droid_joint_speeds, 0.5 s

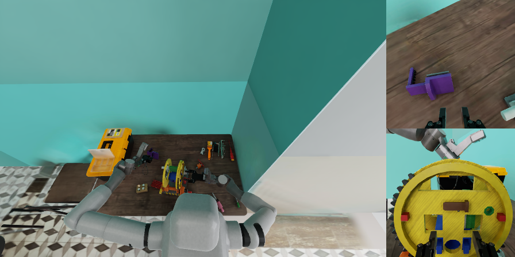R joints 30 42 -64 -94 46 -18 34, 366 61 157, 14 99 3, 99 -14 0, 52. L joints -111 78 128 -101 -81 28 -7, 520 353 150, 63 -29 -72, -47 -88 -6, 22. Camera -48 -1 1192, 64 1 -77, 0 -100 -1

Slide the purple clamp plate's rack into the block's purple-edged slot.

[0.00, 0.00, 0.00, 0.00, 0.00, 0.00, 0.00, 0.25, 0.31, -0.10, 0.08, 0.21, -0.14, -0.55, 0.11, 0.70]
